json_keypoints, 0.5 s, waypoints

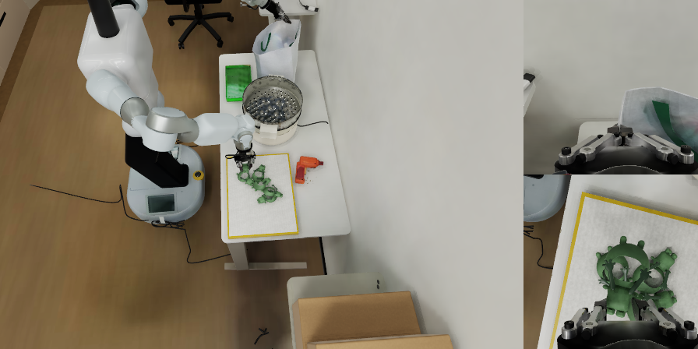R 449 -333 140, -1 -6 -100, 98 21 -2, 34. L 730 433 301, 73 1 -68, -1 -100 -4, 3. Camera 469 -1011 1415, 4 45 -89, 100 -8 0
{"right": {"points": [450.1, -326.0, 260.1, 422.6, -339.0, 141.0, 475.4, -327.8, 139.8]}, "left": {"points": [642.7, 431.8, 382.7, 730.0, 422.0, 300.2, 730.3, 444.9, 301.0]}}

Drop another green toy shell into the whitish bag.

{"right": {"points": [452.5, -313.7, 296.7, 442.4, -322.2, 177.0, 462.0, -318.2, 176.8]}, "left": {"points": [642.7, 431.9, 383.0, 730.0, 423.5, 300.4, 730.3, 443.4, 301.1]}}
